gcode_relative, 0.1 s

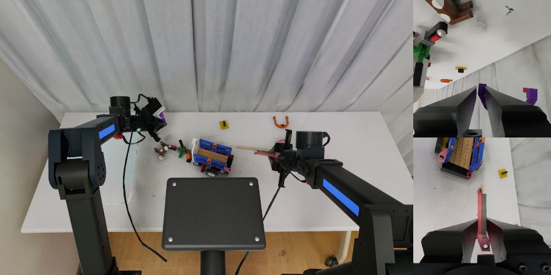R 382 -190 161, 55 31 -78, 83 -13 54, 12. L 533 184 113, 47 -62 -63, 81 58 2, 11. Camera 21 13 852, 52 1 -85, 2 -100 0

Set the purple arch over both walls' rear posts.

T1 G91 G1 X6.9 Y14.3 Z-9.0 A3.8 B5.2 C-4.4 S0.0
T2 G91 G1 X-15.5 Y-18.0 Z10.8 A0.1 B0.6 C-4.8 S0.0
